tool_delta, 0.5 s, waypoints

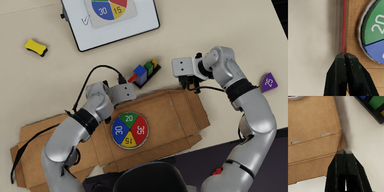R 119 841 314, -45 89 -6, -10 2 100, 0. L -98 883 248, 12 99 7, 32 3 -95, 2. Camera 929, 0 95 31, 100 0 0

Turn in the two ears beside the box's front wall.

R501500499500501501500 L500504501497500499498
